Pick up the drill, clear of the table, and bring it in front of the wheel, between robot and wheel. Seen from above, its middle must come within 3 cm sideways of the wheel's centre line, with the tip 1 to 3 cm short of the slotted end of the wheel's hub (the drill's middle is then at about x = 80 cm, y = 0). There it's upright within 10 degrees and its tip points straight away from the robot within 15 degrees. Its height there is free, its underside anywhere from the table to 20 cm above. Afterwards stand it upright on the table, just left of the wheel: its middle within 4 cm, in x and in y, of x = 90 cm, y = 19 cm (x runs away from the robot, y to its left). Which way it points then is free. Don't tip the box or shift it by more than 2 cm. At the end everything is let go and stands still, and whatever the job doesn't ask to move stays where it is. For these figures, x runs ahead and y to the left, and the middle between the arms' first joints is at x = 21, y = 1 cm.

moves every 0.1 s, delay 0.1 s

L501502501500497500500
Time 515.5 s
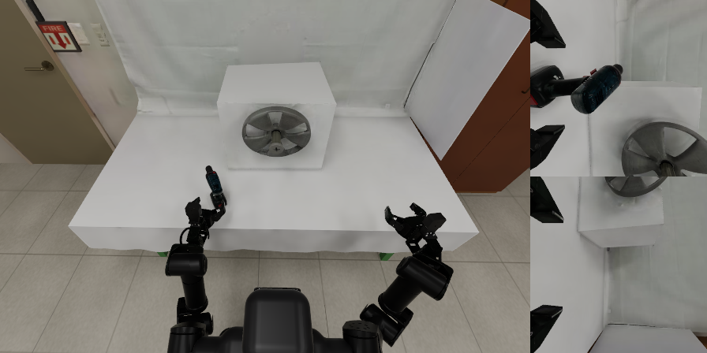C550 R630703391486503599599506513102e603757297 L443723413512509599599499488102e438769296

L501503503501494500500
L505506505502491500500
L506510506502487501500e508505492
L510513507502486500500e507504492
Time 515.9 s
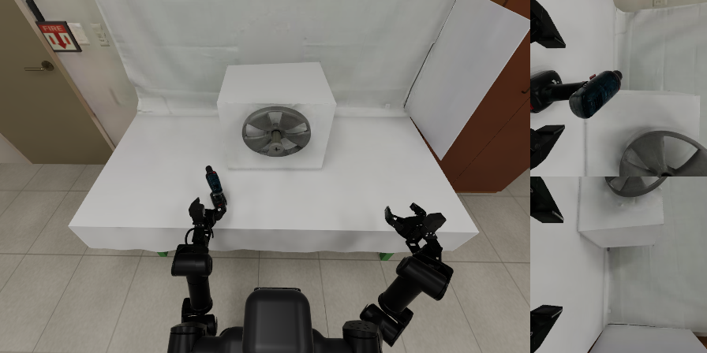C550 R630703391486503599599506513102e603757297 L442723414500506600600500501102e442770295

L509514507502486501500
L510514507501486501500
L511512507501487500500
L509508506501491500500e499499502
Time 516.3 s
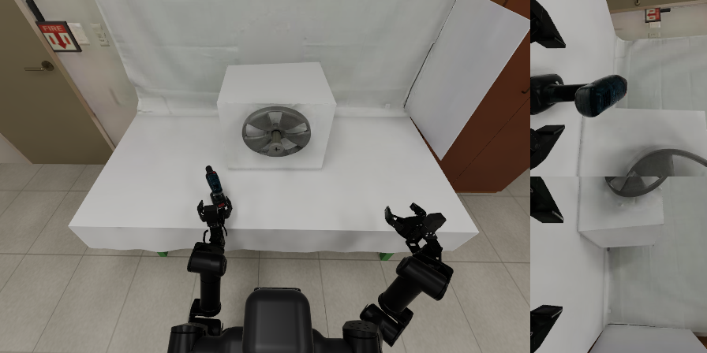C550 R630703391486503599599506513102e603757297 L444728417477503597597500523102e446771293

L506506505501493500500e493498504
L502505505501492501500
L504506506501492501500
L504505505501494501500e495497506
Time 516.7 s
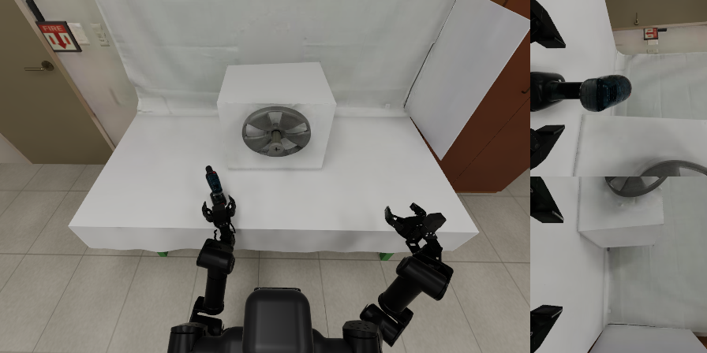C550 R630703391486503599599506513102e603757297 L445730418465501594594500535102e447770294

L503503505500495500500e489496508
L499501505501495501500
L501499504501497501500
L501501502
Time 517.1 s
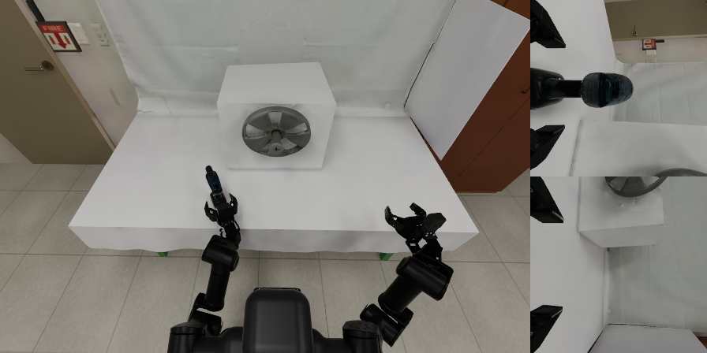C550 R630703391486503599599506513102e603757297 L445731420458500591591500542102e446769296

hold
hold
hold
L499501504500500500478
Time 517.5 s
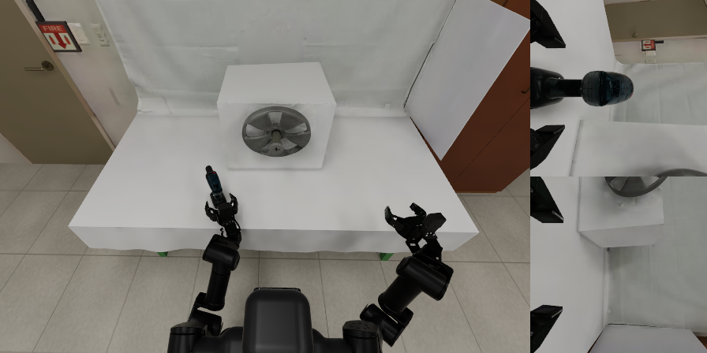C550 R630703391486503599599506513102e603757297 L445731420457500591591500543102e446769297

L497500506500500500478
L496499507500500500482
L497499505500500500494e480495508
L498500505500500500476e474493508
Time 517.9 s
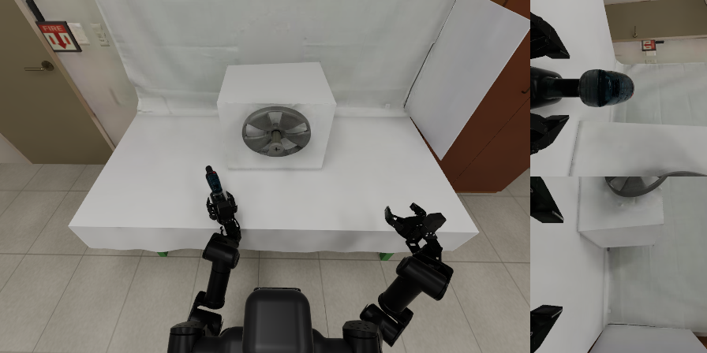C550 R630703391486503599599506513102e603757297 L445731422457500590590500543080e445768298

L496498506500500501476
L497498507500501500483
L497499505500500500495e484494506
L497499503501500500460e484495504
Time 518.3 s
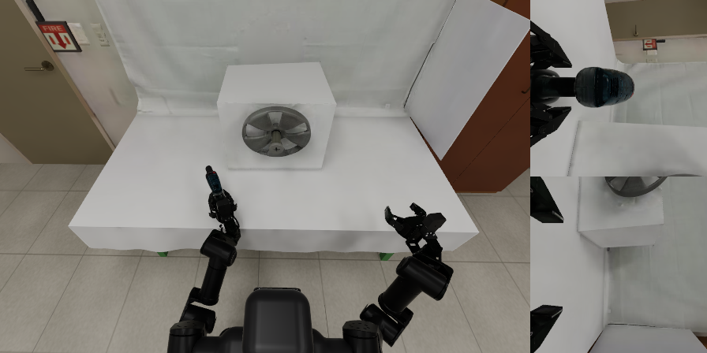C550 R630703391486503599599506513102e603757297 L444731424458501591591500542058e439766301

L499498501501500501460
L501500500500501501460
L500501500500500501469
L500500500500500500468
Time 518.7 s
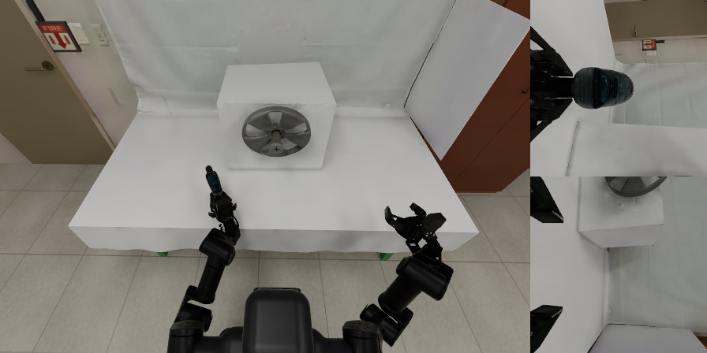C550 R630703391486503599599506513102e603757297 L444731425458500591591500542033e436765302

L500501500500500500468
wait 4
L502491499
L504481499
L520470494500503500490
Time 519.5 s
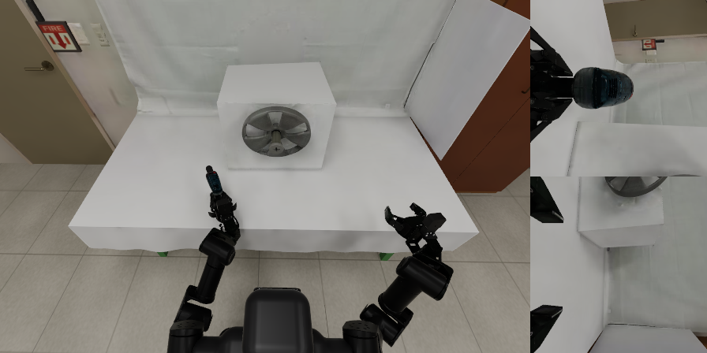C550 R630703391486503599599506513102e603757297 L444730425458501591591501542033e436765303

L534461489502505499490e499489517
L540468488503507499490e495490514
L536478489503507501490
L535486489501507500490
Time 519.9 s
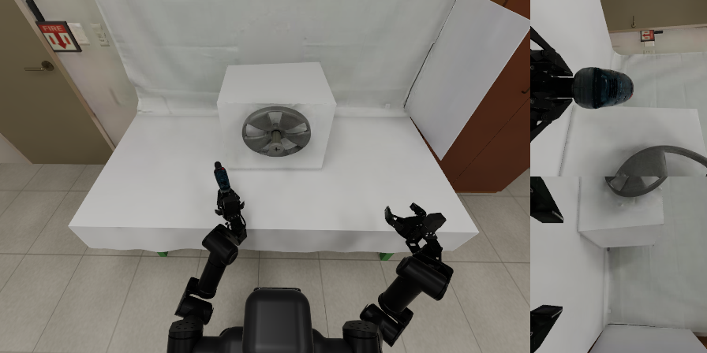C550 R630703391486503599599506513102e603757297 L456721421464501593593501536033e436762307

L537488489501508499490
L538488490502509499490e495494507
L538490490502509499490e492493508
L536490491502509501490
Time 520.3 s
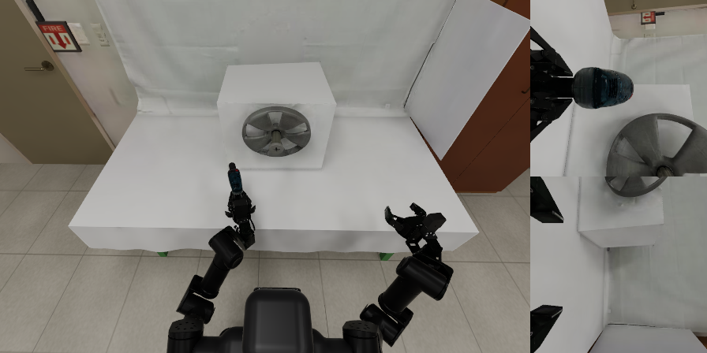C550 R630703391486503599599506513102e603757297 L471719417475502597597500525033e438761309

L537492490501509500490
L538494490501509499490
L539494491502509499490e500494508
L539494492502509499490e498491510
